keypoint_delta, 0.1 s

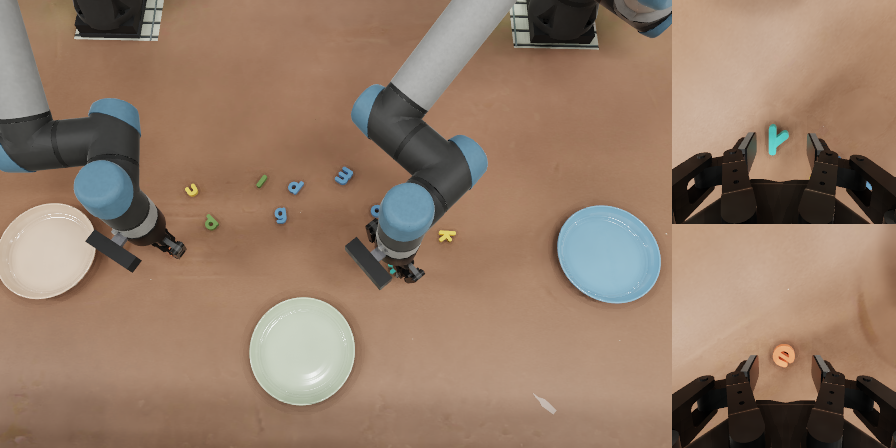R -349 1002 299, 0 100 0, -85 0 53, 48. L 91 1004 263, 1 100 0, -63 0 77, 46. Camera 1055, -1 95 32, 100 2 0

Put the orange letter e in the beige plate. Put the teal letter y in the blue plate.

R502518499496500505503499499 L504517499498499503503499496
